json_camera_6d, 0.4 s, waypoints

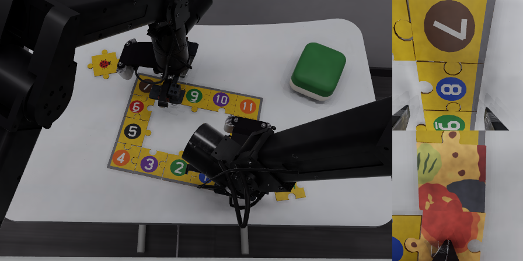R 69 89 728, 2 14 99, 98 20 -5, 0. L -36 -85 797, 5 44 90, 22 -88 42, 63. Camera 711, 2 -42 -91
{"right": {"position": [0.069, 0.089, 0.728], "rotation": [0.209, -0.969, 0.133, 0.978, 0.205, -0.046], "gripper": 0.000}, "left": {"position": [-0.036, -0.085, 0.797], "rotation": [-0.974, -0.181, 0.137, 0.222, -0.881, 0.417], "gripper": 0.063}}

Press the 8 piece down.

{"right": {"position": [0.076, 0.100, 0.733], "rotation": [0.213, -0.963, 0.165, 0.977, 0.205, -0.063], "gripper": 0.000}, "left": {"position": [-0.050, -0.089, 0.799], "rotation": [-0.976, -0.204, 0.080, 0.219, -0.884, 0.413], "gripper": 0.023}}
